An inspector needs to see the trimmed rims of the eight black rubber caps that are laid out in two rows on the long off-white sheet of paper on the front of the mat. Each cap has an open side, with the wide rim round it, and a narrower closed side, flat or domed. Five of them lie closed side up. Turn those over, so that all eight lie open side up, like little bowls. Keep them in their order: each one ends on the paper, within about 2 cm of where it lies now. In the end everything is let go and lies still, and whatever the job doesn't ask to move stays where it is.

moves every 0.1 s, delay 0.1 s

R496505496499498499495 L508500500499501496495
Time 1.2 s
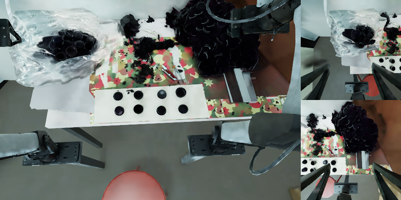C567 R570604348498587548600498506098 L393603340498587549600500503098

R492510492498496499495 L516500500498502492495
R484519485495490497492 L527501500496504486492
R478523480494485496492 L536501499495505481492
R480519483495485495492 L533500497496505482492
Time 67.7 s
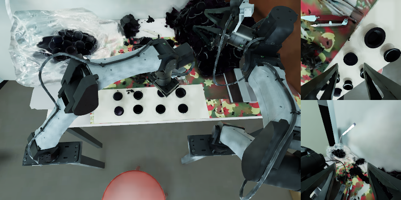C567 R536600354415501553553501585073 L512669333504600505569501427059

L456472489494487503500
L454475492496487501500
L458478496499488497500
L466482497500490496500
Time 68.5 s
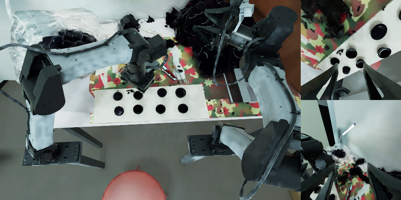C567 R536600354415501553553501585073 L484662330495600499582504443059

L467495500501489495500
L469497498501490495500
L474500498501491495500
L481501499501492495500
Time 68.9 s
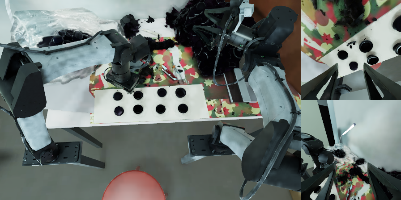C567 R536600354415501553553501585073 L473663330494600498587504450059

L486502499501493495500
L490501499502493495500
L492499498502494495500
L494496499502495495500
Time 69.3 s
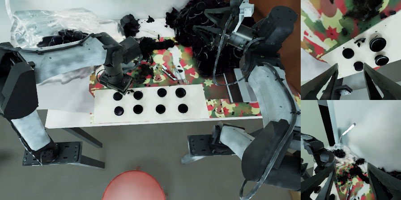C567 R536600354415501553553501585073 L467667330494600497589504455059

L497497500502496495500
L499499500502497495500
L499501499502498495500
L500502500502498495500
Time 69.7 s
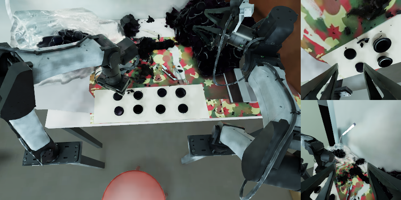C567 R536600354415501553553501585073 L465669330495600497590503457059

L500499500502498495500
L501496500502498495500
L502494499502498496500
L501493499502499496500
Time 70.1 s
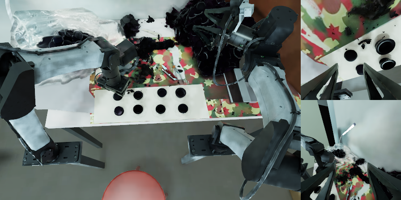C567 R536600354415501553553501585073 L465670331496600498590503457059

L501493498501499496500
L501493498501499496500
L501493498501498496500
L501493498501498496500
L501493498501498496500
L500493498501499496500
L500493498501499496500
L500494498501499497500
